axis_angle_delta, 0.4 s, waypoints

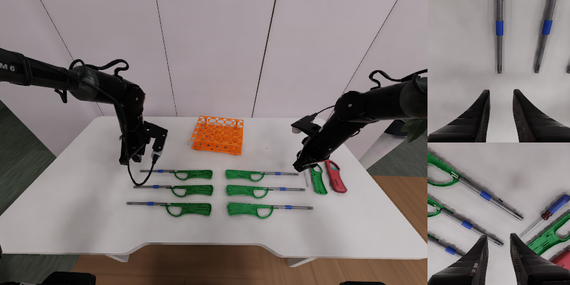R 321 -267 92, 10 8 -99, 59 -81 0, 23. L 344 248 93, 1 20 -98, -100 -1 -1, 22. Camera 22 2 479, 71 1 -70, 2 -100 1

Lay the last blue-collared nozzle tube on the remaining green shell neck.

right position: 0.0 0.0 0.0; rotation: -0.34 0.85 -0.39 0.1; gripper: 2.4
left position: -0.6 1.6 1.4; rotation: 0.31 0.72 -0.62 1.2; gripper: 2.4
